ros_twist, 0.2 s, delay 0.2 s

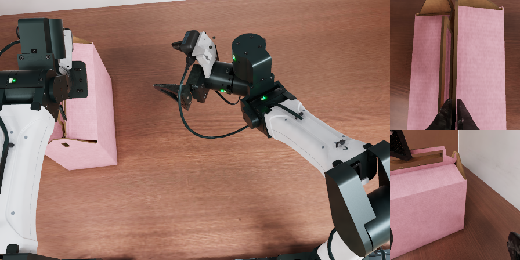R 410 57 248, 38 90 -19, 92 -39 -2, 96. L 396 271 255, 52 20 -83, 7 -98 -20, 2. Camera 38 20 909, 33 -1 -94, -7 -100 -1

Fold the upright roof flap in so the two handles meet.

right_twist: {linear: {x: 0.000, y: 0.000, z: 0.000}, angular: {x: 0.00, y: 0.00, z: 0.00}}
right_gripper: {position: 0.097}
left_twist: {linear: {x: 0.001, y: 0.004, z: -0.026}, angular: {x: 0.00, y: 0.00, z: 0.00}}
left_gripper: {position: 0.000}
